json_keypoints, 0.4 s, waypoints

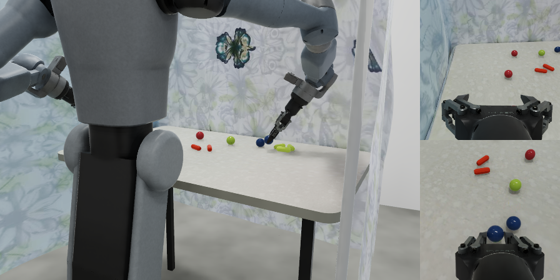R 578 -208 41, -14 53 -84, 97 25 0, 34. L 304 319 134, 78 -24 -57, -28 -96 2, 103. Camera -705 -553 350, 89 40 -23, 41 -91 0
{"right": {"points": [594.3, -271.1, 141.7, 551.9, -214.4, 41.1, 604.1, -200.8, 41.2]}, "left": {"points": [210.4, 348.1, 202.7, 287.1, 259.9, 135.3, 321.8, 378.1, 132.9]}}

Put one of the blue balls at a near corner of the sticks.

{"right": {"points": [597.8, -277.4, 129.7, 560.1, -219.7, 29.1, 602.2, -208.4, 29.2]}}
